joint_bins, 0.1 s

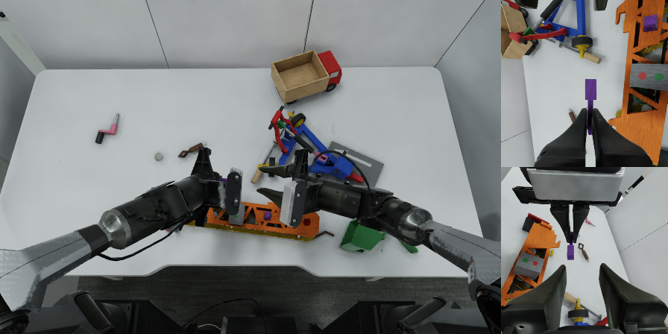R joints 31 89 -32 -56 -39 -7, 264 -17 185, 39 84 -38, 80 -10 60, 37. L joints -44 85 -44 30 23 29, 278 85 142, 51 -24 -82, -84 8 -54, 5. Camera 2 -3 847, 40 2 -92, 1 -100 -2

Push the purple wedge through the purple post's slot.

129 129 128 128 127 128 92 127 128 128 129 127 127 0
